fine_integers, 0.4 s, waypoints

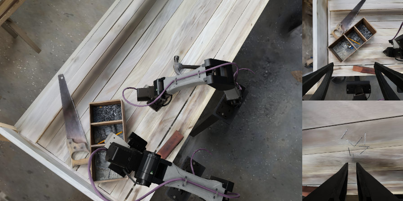R 303 -8 37, 3 3 -100, -10 -99 -3, 17. L 277 270 314, 48 -1 -88, -1 -100 0, 90. Camera 162 256 1169, 15 -22 -96, -84 -55 0
30255,-847,3662,-31095,1530,-422,1706,27705,27012,31444,30390,-132,7739,8960

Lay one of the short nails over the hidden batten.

29522,-1388,513,-31616,1577,640,1794,27704,27011,31448,30390,-133,7740,8960
